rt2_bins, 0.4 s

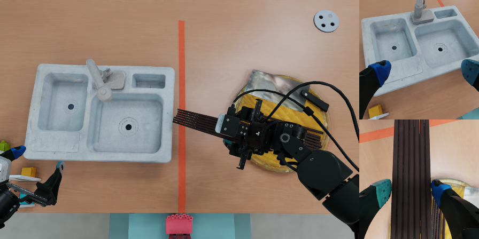R 298 -131 139, 29 43 -86, 94 -30 17, 49. L 224 300 232, 79 -36 -50, -36 -93 11, 92. Camera 150 1 869, 24 -1 -97, -1 -100 0

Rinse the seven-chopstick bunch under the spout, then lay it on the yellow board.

0 109 55 92 140 119 117 133 128 128 128 128 128 128 0
